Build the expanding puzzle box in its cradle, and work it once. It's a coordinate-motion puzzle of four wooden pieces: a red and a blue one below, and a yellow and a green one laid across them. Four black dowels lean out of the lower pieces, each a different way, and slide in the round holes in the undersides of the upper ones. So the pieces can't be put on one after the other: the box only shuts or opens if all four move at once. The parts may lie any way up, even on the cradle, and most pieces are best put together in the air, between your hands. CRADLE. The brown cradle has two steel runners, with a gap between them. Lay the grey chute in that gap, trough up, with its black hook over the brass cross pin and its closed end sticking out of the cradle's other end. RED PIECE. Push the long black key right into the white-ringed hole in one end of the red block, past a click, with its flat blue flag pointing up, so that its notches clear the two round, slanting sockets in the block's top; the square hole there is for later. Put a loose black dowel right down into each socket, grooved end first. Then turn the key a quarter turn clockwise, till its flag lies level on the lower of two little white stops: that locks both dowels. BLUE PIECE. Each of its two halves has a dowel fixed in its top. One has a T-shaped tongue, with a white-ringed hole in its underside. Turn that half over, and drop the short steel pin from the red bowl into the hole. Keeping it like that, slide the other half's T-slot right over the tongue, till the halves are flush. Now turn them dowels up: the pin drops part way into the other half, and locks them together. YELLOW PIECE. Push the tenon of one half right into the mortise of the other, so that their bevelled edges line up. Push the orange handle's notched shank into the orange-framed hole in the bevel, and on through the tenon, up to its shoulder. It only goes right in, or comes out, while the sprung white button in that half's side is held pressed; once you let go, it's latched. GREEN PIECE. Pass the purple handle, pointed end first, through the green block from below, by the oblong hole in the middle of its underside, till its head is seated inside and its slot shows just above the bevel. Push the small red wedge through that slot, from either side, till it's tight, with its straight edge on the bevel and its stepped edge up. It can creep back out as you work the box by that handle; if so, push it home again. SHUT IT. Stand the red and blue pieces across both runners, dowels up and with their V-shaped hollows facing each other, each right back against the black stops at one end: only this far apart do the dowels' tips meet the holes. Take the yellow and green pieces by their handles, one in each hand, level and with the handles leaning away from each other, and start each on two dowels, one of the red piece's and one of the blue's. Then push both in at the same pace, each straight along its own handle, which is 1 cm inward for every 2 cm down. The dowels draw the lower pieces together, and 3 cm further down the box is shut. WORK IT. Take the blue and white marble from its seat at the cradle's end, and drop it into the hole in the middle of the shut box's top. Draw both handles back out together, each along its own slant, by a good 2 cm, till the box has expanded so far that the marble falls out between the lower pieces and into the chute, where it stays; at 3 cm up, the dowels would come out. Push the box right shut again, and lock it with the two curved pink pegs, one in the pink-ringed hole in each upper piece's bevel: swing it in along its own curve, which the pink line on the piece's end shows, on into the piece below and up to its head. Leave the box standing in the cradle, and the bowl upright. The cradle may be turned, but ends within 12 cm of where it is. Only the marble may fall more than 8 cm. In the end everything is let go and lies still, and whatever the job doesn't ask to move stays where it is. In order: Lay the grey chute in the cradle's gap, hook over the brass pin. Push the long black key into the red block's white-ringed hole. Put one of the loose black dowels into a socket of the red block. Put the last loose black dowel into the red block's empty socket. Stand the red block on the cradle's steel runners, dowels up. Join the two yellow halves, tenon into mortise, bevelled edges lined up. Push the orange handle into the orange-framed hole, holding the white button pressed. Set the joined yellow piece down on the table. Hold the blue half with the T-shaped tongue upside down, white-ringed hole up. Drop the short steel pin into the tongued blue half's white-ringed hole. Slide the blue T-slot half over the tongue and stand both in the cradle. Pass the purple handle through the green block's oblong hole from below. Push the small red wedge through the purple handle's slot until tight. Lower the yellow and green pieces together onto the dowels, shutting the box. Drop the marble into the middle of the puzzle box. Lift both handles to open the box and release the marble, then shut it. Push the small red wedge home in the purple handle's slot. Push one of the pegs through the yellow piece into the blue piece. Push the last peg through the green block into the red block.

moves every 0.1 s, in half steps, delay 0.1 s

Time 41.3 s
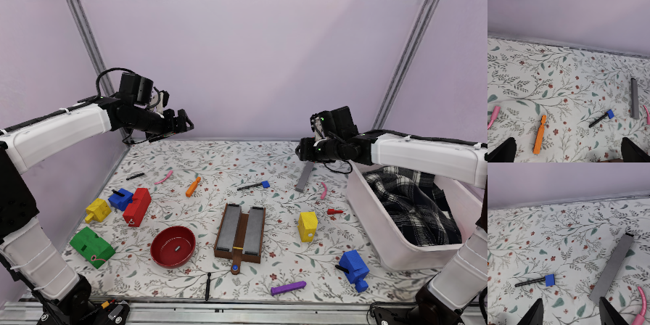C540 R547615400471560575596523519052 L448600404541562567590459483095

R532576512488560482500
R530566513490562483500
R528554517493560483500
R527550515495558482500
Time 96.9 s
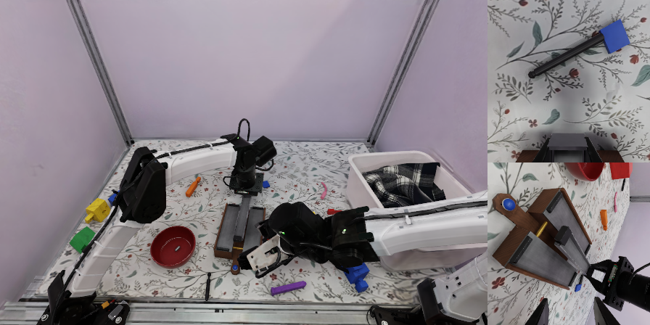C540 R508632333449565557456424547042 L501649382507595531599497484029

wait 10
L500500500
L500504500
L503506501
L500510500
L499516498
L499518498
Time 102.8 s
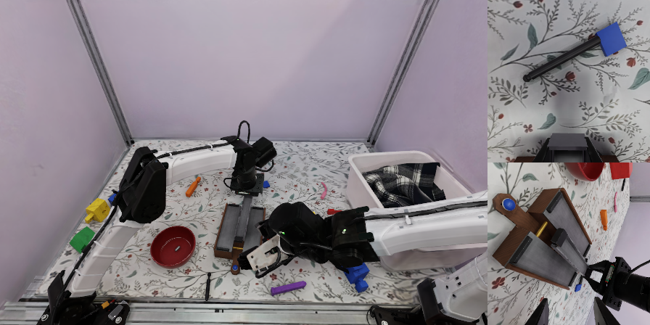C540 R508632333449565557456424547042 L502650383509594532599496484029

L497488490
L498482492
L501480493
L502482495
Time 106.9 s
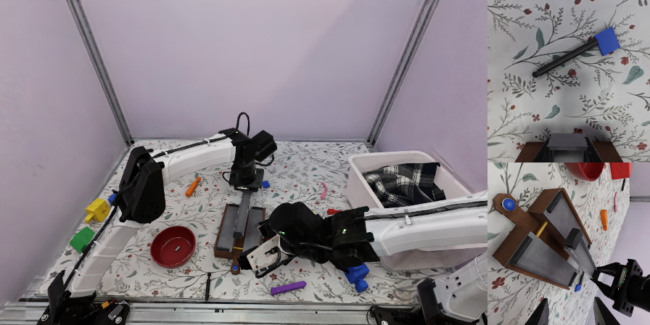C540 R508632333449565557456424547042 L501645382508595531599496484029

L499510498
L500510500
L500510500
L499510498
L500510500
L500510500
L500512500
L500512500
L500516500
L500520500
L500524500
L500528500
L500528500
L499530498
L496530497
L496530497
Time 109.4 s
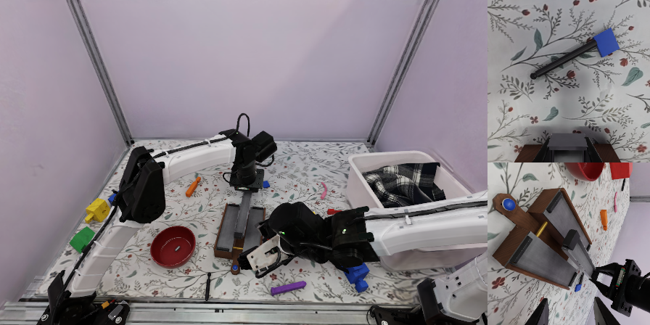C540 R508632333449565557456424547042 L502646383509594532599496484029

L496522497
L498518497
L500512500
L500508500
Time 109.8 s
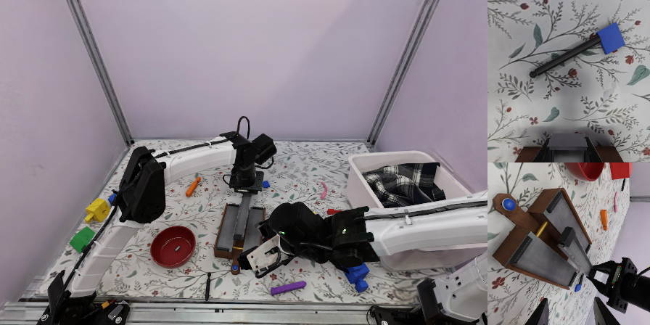C540 R508632333449565557456424547042 L501647382508595531599497484029

L500504500
hold
L499504498
hold
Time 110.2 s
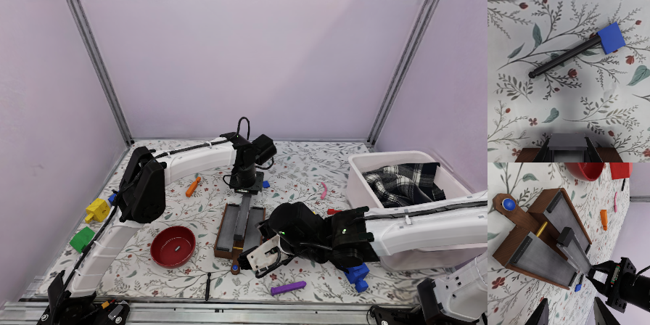C540 R508632333449565557455424547042 L501648382508595531599497484029

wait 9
L500504500
hold
L497504502
L494504506
L494504506
L496504505
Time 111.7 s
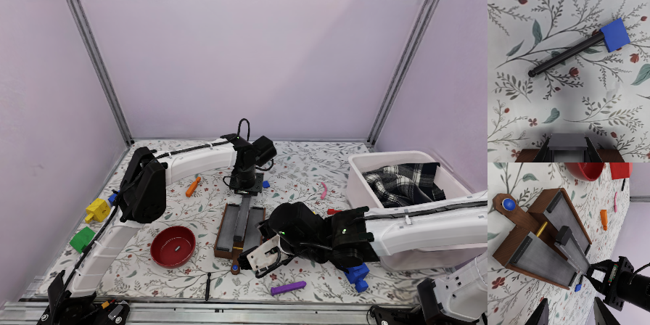C540 R508632333449565557455424547042 L501649382507595531599497485029

L498502505
L498500505
L501498506
L500500500500500500490
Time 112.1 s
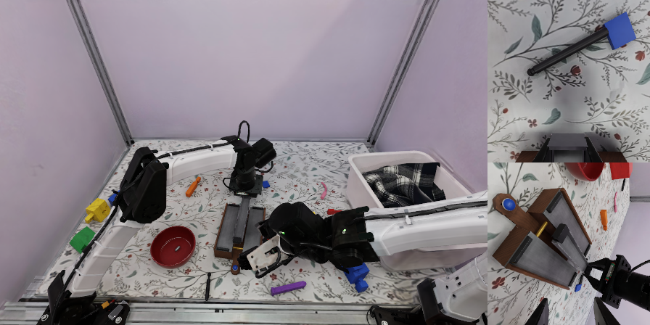C540 R508632333449565557455424547042 L501651382507595530599498485029

hold
L500498500
hold
L499496503
L499494503
L499490503
L499484503
L500478504
L501470506502500499490
L504466507
L504464507
L503466505
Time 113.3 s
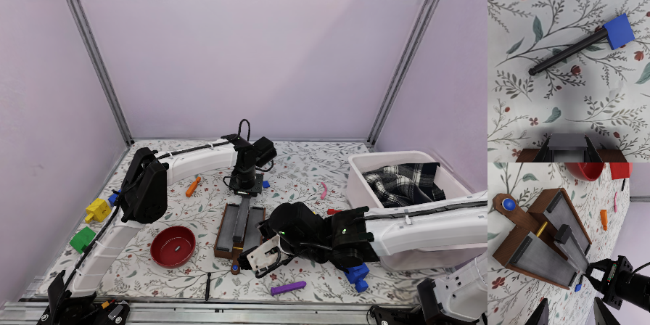C540 R508632333449565557455424547042 L501650382506595529599498485029

L501472506
L500478504
L500482504
L500482504
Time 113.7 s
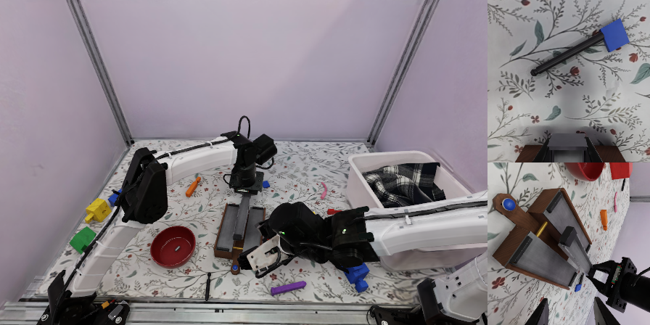C540 R508632333449565557455424547042 L501648382506595530599498485029

L501482506
L501482506
L501482506
L501482506
L501482506
L501482506
L503482505
L503482505
L503482505
L501482506
L501482506
L501482506
L501482506
L501482506
L501482506
L503482505
L503482505
L502486503
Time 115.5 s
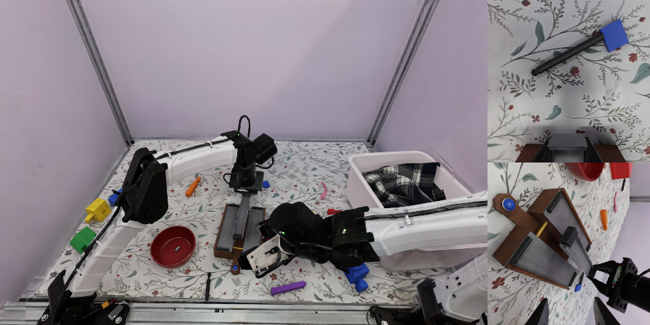C540 R508632333449565557455424547042 L501647382506595530599498485029

L501490502
L501492502
L501492502
L499492503
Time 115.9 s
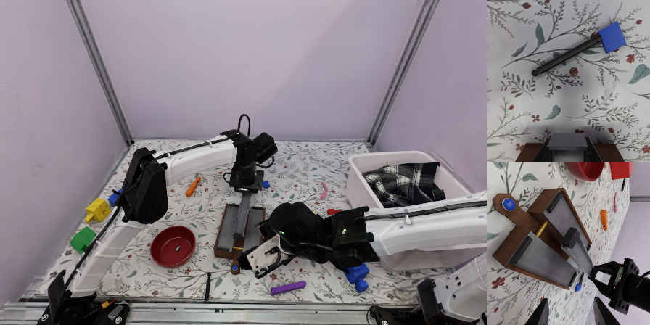C540 R508632333449565557455424547042 L501647382507595530599498485029

L499494503
L501494502
L503496501
L503496501
L503496501
L501496502
L501496502
L499496503
L499496503
L499496503
L501496502
L501496502
L501496502
L501496502
L501496502
L501496502
L499496503
L499496503
L501496502
L501496502
L501496502
L499496503
L501496502
L501496502
L501496502
L501496502
L501496502
L501496502
L501496502
L499496503
L501498502
hold
L501502502
L501506502
L501510502
L501514502
L499514503
L497516499
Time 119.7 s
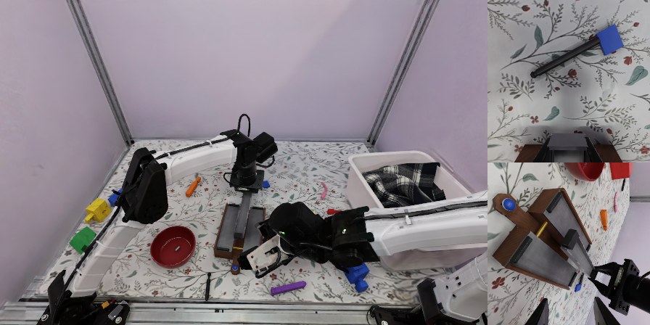C540 R508632333449565557455424547042 L501646383507595531599497485029

L497514499
L496514497
L495512498
L495512498
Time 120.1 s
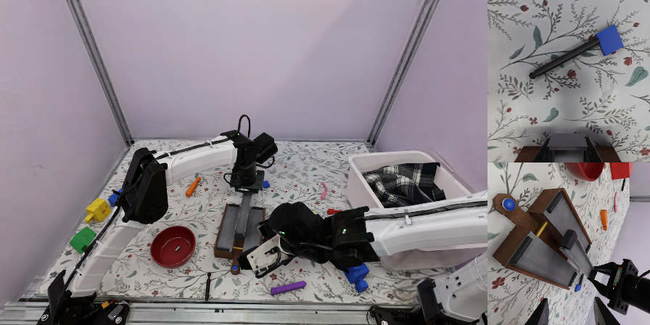C540 R508632333449565557455424547042 L502647383508595531599497485029

L495510498
L496510497
L496510497
L496510497
L495510498
L495510498
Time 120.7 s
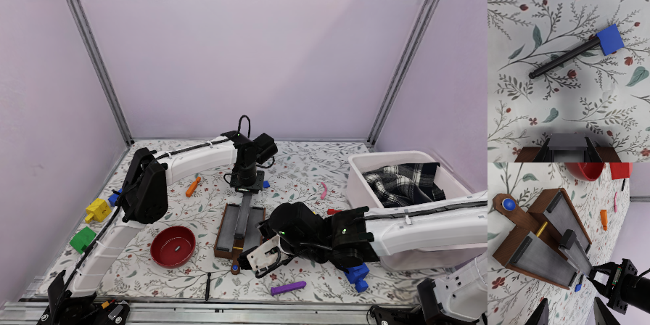C540 R508632333449565557455424547042 L502648383508595531599497485029

L496506500
hold
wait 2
L500502500
L503502498
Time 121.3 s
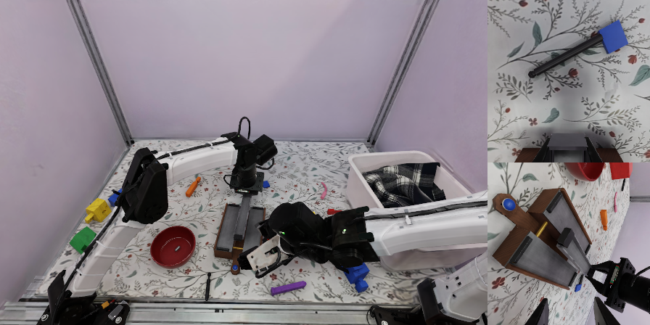C540 R508632333449565557455424547042 L501648382507595530599498485029

L504504495502502499490
L504506495
L504508495
L508500498
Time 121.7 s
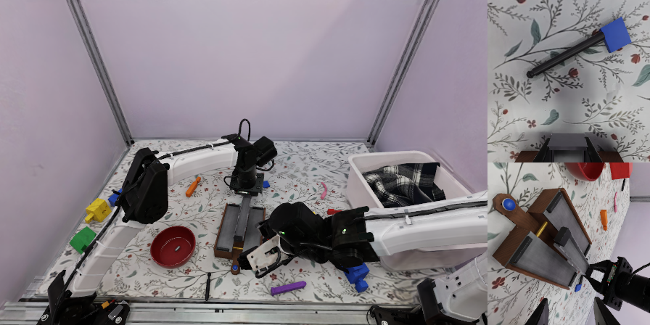C540 R508632333449565557455424547042 L501650382507595530599498485029

L511498499
L510500497
L507502496
L503504498
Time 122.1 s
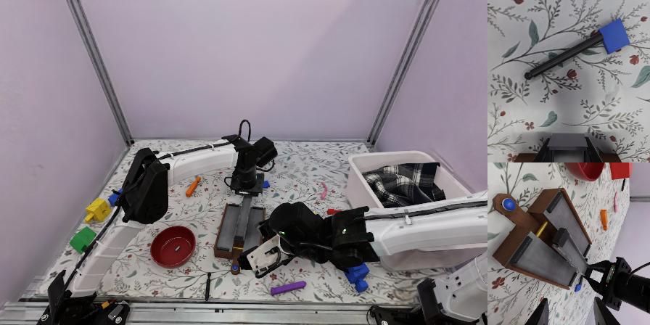C540 R508632333449565557455424547042 L502650383508595531599497485029

L497506499
L493506499
L491502500
L500500500
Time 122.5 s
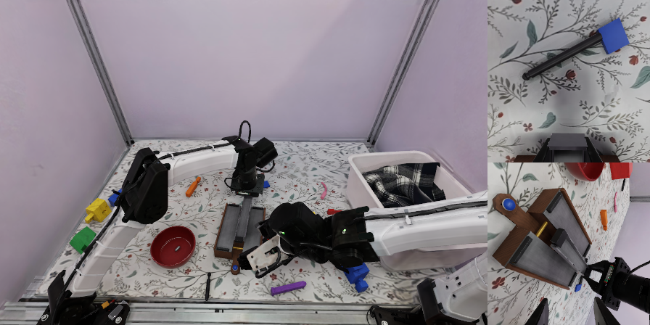C540 R508632333449565557455424547042 L502651383508595531599497484029

L500500500
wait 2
L498498501
L498496501
L497492499
L497486499
L496480497
L496474497
L497470499
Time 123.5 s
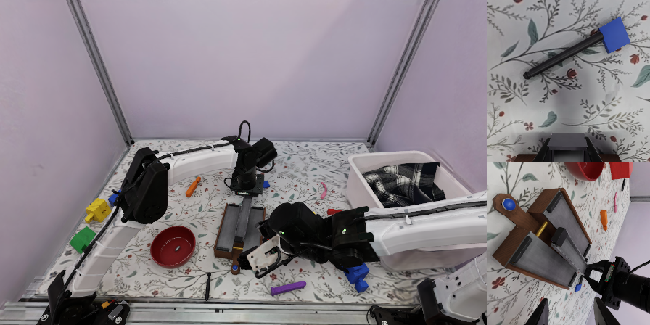C540 R508632333449565557455424547042 L502651382508595531599497484029

L498466501
L497470499
L499474498
L499478498
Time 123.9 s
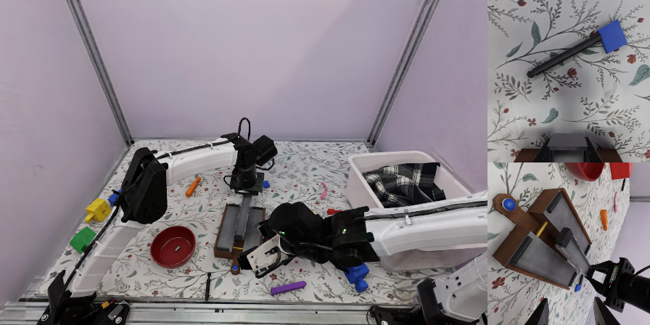C540 R508632333449565557455424547042 L501649382507595530599497484029

L500478500
L501476502
L502476503
L504478503
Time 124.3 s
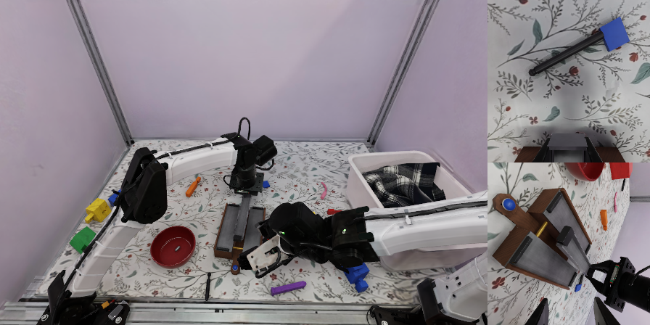C540 R508632333449565557455424547042 L501648382507595530599498484029

L501482502
L500486500
L500488500
L500488500
L500488500
L500488500
L500488500
L500488500
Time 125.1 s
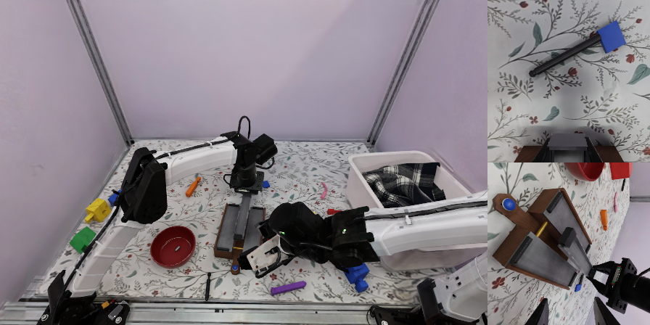C540 R508632333449565557455424547042 L501648382507595530599497484029

L500488500
L500488500
L500488500
L500488500
L501488502
L501488502
L501488502
L501488502
L501488502
L503488501
L501488502
L501488502
L501488502
L503488501
L503488501
L503488501
L503488501
L503488501
L501488502
L501488502
L501488502
L503488501
L501488502
L501490502
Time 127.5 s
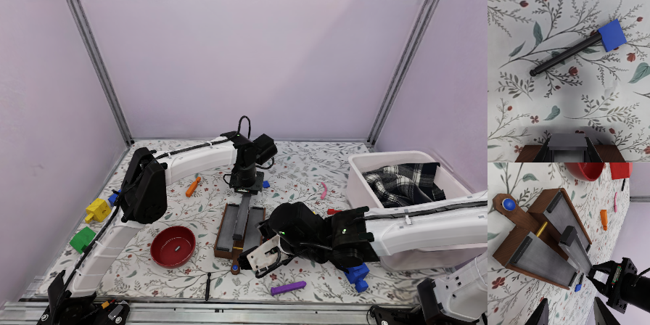C540 R508632333449565557455424547042 L501647382507595530599498484029

L501490502
L503492501
L503494501
L501494502
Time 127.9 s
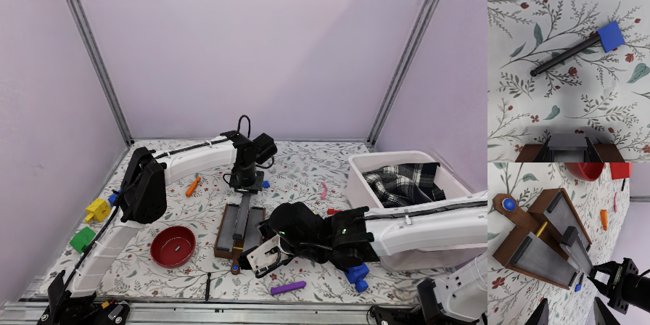C540 R508632333449565557455424547042 L501647382507595530599498484029

L501496502
L501496502
L501496502
L501496502
L501496502
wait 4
L500500500
hold
L500506500
L500508500
L500512500
L500516500
L500518500
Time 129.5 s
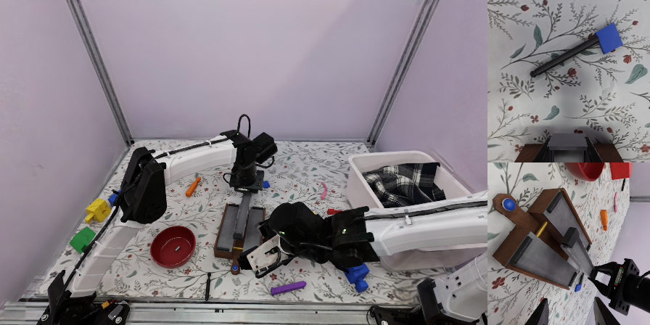C540 R508632333449565557455424547042 L501646382508595531599497484029

L499520498
L498520497
L498518497
L498518497
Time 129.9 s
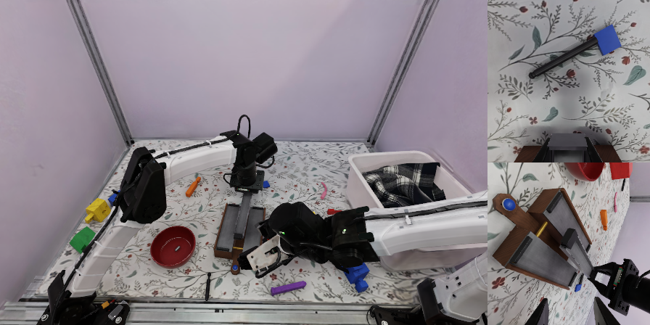C540 R508632333449565557455424547042 L502647383508595531599497484029

L496518497
L496518497
L496518497
L496516497
L498518497
L498518497
L496516497
L496516497
L496516497
L496516497
L496516497
L498516497
L498514497
L498514497
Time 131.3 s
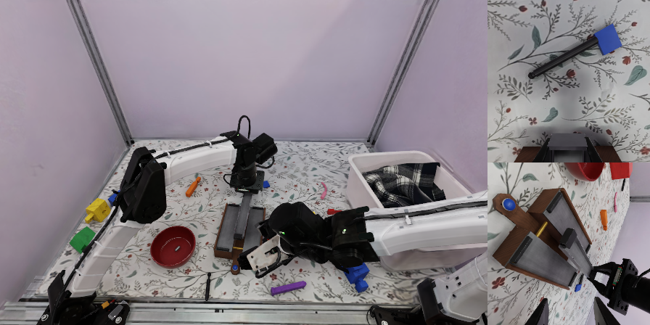C540 R508632333449565557455424547042 L502647383508595531599497484029

L496514497
L496512497
L497512499
L498510497
L498510497
L498510497
L497510499
L497510499
L497510499
